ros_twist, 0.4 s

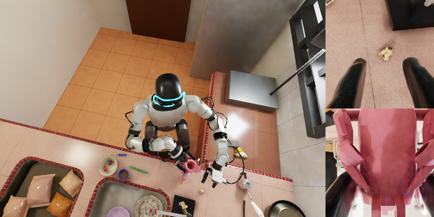R 293 79 247, 61 61 -50, -69 72 3, 62. L 393 181 174, 67 -41 -61, -50 -87 3, 41. Camera 371 -66 1127, -43 5 -90, 12 99 0

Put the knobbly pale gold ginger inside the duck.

right_twist: {linear: {x: 0.000, y: 0.000, z: 0.000}, angular: {x: 0.00, y: 0.00, z: 0.00}}
right_gripper: {position: 0.020}
left_twist: {linear: {x: 0.012, y: -0.029, z: -0.047}, angular: {x: 0.05, y: 0.10, z: 0.00}}
left_gripper: {position: 0.042}
